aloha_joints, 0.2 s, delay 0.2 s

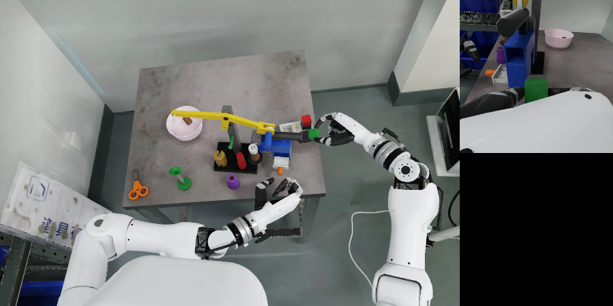R joints -51 -26 6 -59 9 -9 52, 590 -198 106, -3 98 -21, 100 5 8, 24, tips -39 127 189, -45 170 207, -50 121 152, -70 125 143, -91 130 136. L joints -71 16 -91 -106 -117 -8 -38, 465 -102 68, 93 1 -38, -5 -98 -17, 24, tips 22 98 202, 22 159 213, 33 118 159, 55 122 155, 77 127 151. Camera 123 -129 908, 44 18 -88, 9 -98 -15
[-1.234, 0.279, -1.590, -1.851, -2.038, -0.141, -0.661, 0.24, 0.022, 0.098, 0.202, 0.022, 0.159, 0.213, 0.033, 0.118, 0.159, 0.055, 0.122, 0.155, 0.077, 0.127, 0.151, -0.883, -0.453, 0.102, -1.036, 0.150, -0.163, 0.903, 0.25, -0.039, 0.127, 0.189, -0.045, 0.170, 0.207, -0.050, 0.121, 0.152, -0.070, 0.125, 0.143, -0.091, 0.130, 0.136]

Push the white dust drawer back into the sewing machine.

[-1.247, 0.271, -1.621, -1.785, -2.087, -0.122, -0.605, 0.30, 0.022, 0.099, 0.202, 0.022, 0.158, 0.213, 0.033, 0.118, 0.159, 0.055, 0.122, 0.155, 0.077, 0.127, 0.151, -0.770, -0.426, -0.007, -1.035, -0.002, -0.182, 0.903, 0.00, -0.039, 0.127, 0.189, -0.045, 0.170, 0.207, -0.050, 0.121, 0.152, -0.070, 0.125, 0.143, -0.091, 0.130, 0.136]
